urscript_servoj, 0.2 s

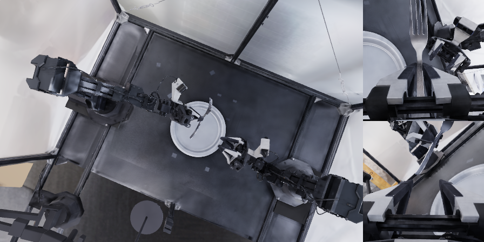R joints -1 8 66 9 -77 39, 29 -74 163, 14 99 6, 74 -6 -67, 40. L joints 11 -12 49 13 -11 -75, 85 47 188, 15 -89 -43, -36 -45 81, 8. Camera -22 85 1027, 8 3 -100, 39 -92 0
servoj([-0.0126, 0.1394, 1.1539, 0.1568, -1.3522, 0.6772]) # right
rq_move(86) # right
servoj([0.1956, -0.2079, 0.8490, 0.2214, -0.1966, -1.3081]) # left
rq_move(222) # left

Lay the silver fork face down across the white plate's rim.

servoj([-0.0064, 0.1730, 1.1159, 0.1667, -1.3668, 0.7440]) # right
servoj([0.2222, -0.1362, 0.8718, 0.2146, -0.4439, -1.2521]) # left
rq_move(255) # left
